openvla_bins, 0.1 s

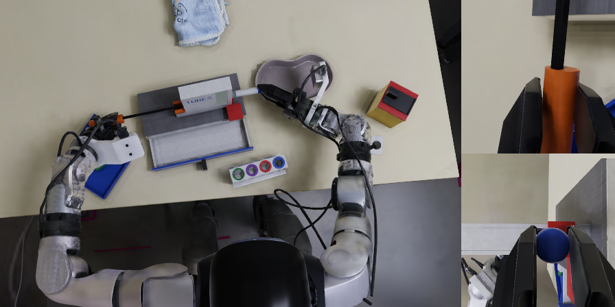R 67 -135 870, -89 -45 11, 5 15 99, 16. L -243 -70 867, 24 -60 76, 15 80 59, 18. Camera 921, 0 -15 -99

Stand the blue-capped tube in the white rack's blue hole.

130 127 128 128 128 128 0 128 128 128 128 128 128 0
